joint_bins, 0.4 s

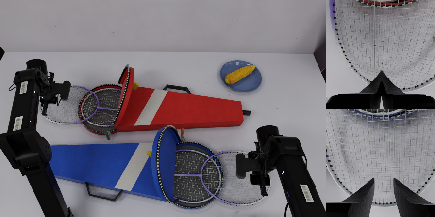R joints -3 72 58 -77 0 -87, 189 -313 73, -1 1 -100, 100 -9 -1, 29. L joints 16 128 120 -62 -4 109, 490 458 75, 30 16 -94, -95 7 -29, 0. Camera -41 -2 880, 52 1 -85, 1 -100 0

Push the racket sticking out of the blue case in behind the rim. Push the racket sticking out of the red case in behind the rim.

71 136 134 129 130 73 88 150 147 160 124 135 148 0
